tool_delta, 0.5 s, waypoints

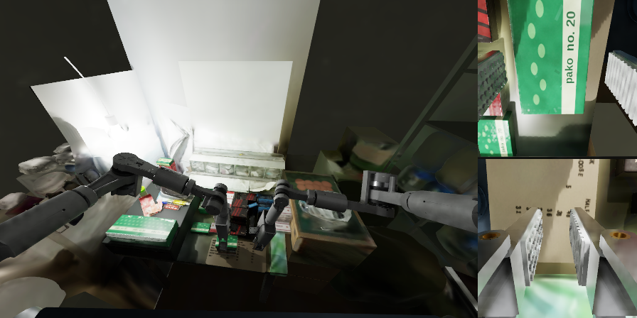R 74 722 337, -21 98 3, 9 -1 100, 20. L -62 697 344, 0 100 -1, -7 -1 -100, 68. Base. Camera 804, 0 58 81, 100 0 0

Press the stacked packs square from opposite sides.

R509500511500500500502 L485498479501502500459
